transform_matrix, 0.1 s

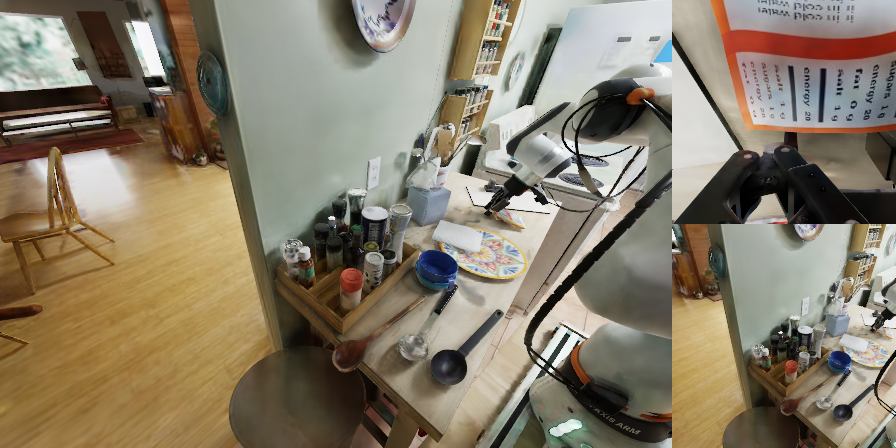R 457 -550 26, 38 21 -90, -46 89 2, 52. Camera 108 482 568, 66 -49 -57, -59 -81 0
matrix: -0.806 -0.456 0.377 0.457 -0.405 0.890 0.209 -0.550 -0.431 0.016 -0.902 0.026; gripper: 0.052

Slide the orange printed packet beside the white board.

matrix: -0.812 -0.446 0.377 0.417 -0.403 0.895 0.190 -0.550 -0.422 0.002 -0.907 0.025
